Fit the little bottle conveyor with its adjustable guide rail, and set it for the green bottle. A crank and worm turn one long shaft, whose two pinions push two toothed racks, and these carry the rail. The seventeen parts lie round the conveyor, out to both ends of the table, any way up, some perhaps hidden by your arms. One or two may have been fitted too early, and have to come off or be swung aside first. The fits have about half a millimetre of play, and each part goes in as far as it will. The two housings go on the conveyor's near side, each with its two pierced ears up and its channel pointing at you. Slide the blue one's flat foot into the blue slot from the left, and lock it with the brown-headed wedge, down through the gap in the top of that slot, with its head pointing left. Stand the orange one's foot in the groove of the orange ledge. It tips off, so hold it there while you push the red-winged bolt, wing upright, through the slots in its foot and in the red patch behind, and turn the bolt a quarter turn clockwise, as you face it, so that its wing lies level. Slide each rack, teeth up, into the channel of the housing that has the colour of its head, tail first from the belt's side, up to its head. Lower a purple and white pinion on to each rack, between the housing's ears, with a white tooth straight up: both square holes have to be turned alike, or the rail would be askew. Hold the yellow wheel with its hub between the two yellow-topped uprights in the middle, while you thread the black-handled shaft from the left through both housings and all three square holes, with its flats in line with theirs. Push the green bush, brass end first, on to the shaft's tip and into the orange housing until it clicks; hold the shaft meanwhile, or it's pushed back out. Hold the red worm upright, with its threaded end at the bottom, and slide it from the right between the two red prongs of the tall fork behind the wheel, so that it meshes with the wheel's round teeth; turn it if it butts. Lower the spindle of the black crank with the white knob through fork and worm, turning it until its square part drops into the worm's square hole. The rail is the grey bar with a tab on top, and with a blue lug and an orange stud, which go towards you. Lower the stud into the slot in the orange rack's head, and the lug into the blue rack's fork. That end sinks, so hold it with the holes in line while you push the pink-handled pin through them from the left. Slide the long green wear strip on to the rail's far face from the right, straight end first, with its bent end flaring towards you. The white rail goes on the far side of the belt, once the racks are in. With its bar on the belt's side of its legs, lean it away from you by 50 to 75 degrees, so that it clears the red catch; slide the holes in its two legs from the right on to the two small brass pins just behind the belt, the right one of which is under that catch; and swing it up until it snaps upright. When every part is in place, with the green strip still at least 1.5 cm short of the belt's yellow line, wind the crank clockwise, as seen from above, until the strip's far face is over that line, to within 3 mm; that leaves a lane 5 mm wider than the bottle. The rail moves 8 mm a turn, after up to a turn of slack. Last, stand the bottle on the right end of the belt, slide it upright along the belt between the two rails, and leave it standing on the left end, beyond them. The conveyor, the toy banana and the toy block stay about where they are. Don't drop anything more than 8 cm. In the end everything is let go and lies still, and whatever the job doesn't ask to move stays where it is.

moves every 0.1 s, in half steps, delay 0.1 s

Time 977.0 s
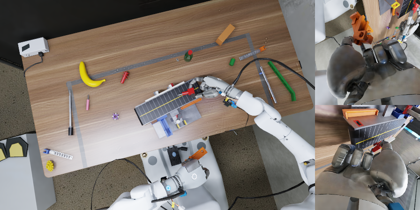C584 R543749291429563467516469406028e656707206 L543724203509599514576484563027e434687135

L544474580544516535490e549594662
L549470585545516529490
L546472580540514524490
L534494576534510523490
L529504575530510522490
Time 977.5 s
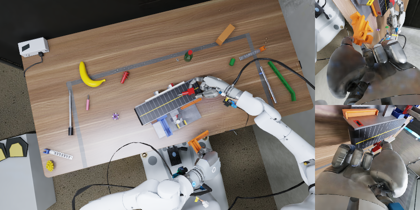C584 R543749291429563467516469406028e656707206 L551725222482587545586491550027e445704165

L519504548520506514490
L511510549516504511490
L503526558516504513490e512494531
L501534567515504515490e512494531
L498518542510502510490
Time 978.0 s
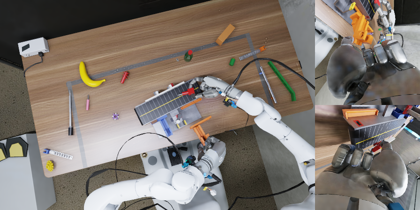C584 R543749291429563467516469406028e656707206 L553731236474576559589495546027e451706175

L494520540507502505490
L491532549507502503490
L480546561509500508490
L485534538505500505490
L488538530501500504490
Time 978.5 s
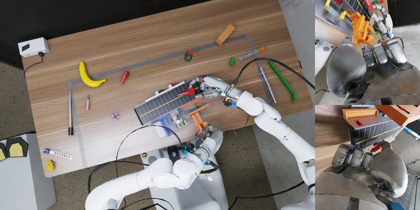C584 R543749291429563467516469406028e656707206 L552736246472571565590495544027e452706177

L490542533503500505490
L487544534
L494534523502500502490
L493524517
L497524506
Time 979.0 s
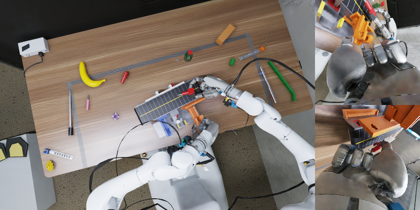C584 R543749291429563467516469406028e656707206 L549744254470568567590496544027e453707176

L498526502
L498526498
L498522498
L498520500
L496520499
